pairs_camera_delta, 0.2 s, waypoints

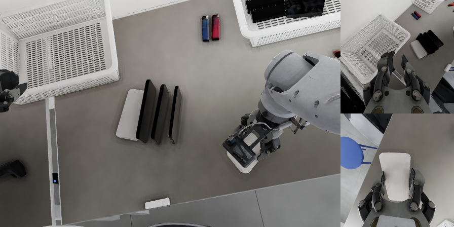R 196 84 834, -18 62 77, -63 -67 40, 67. L -345 -67 772, 61 -47 64, 77 55 -33, 17. Camera 890, -19 -30 -94

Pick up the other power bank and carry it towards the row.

R: position x=-3 y=-7 z=-22 rotation rx=+0.5 ry=+5.3 rz=+14.7 grip=-41 | L: position x=+0 y=+0 z=+0 rotation rx=+0.0 ry=-0.1 rz=+0.0 grip=+1
